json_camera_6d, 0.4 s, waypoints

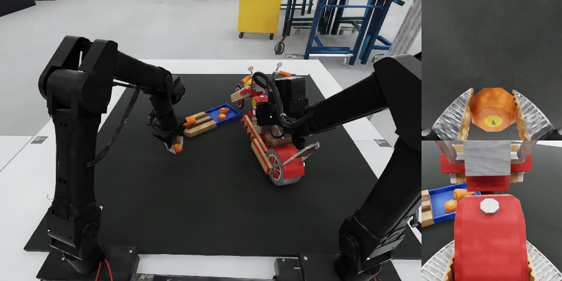R 170 -102 732, -16 -27 95, 98 -16 12, 43. L -117 19 771, 16 75 64, 56 -60 57, 30. Camera 566, -1 -75 -66
{"right": {"position": [0.170, -0.102, 0.732], "rotation": [-0.120, -0.949, -0.292, 0.980, -0.161, 0.120], "gripper": 0.043}, "left": {"position": [-0.117, 0.019, 0.771], "rotation": [-0.814, -0.265, 0.516, 0.558, -0.602, 0.571], "gripper": 0.030}}

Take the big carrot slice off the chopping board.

{"right": {"position": [0.203, -0.112, 0.739], "rotation": [0.001, -0.958, -0.288, 1.000, 0.009, -0.025], "gripper": 0.000}, "left": {"position": [-0.122, 0.040, 0.785], "rotation": [-0.825, -0.298, 0.481, 0.560, -0.554, 0.617], "gripper": 0.000}}
